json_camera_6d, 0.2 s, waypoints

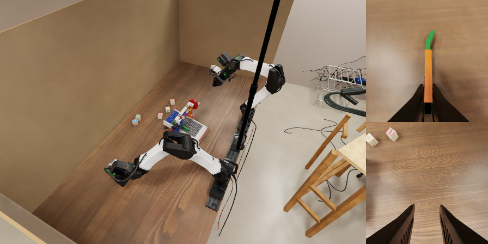R 219 -257 1427, -41 40 82, 58 -58 57, 34. L -349 295 1147, -61 28 75, 46 -64 61, 7. Camera 1046, 0 -70 -72
{"right": {"position": [0.219, -0.257, 1.427], "rotation": [-0.704, -0.710, -0.011, 0.578, -0.582, 0.572], "gripper": 0.034}, "left": {"position": [-0.349, 0.295, 1.147], "rotation": [-0.649, -0.715, -0.260, 0.460, -0.642, 0.613], "gripper": 0.007}}

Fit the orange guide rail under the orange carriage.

{"right": {"position": [0.218, -0.257, 1.427], "rotation": [-0.703, -0.712, -0.011, 0.579, -0.581, 0.572], "gripper": 0.034}, "left": {"position": [-0.325, 0.264, 1.138], "rotation": [-0.594, -0.775, -0.216, 0.602, -0.606, 0.519], "gripper": 0.000}}
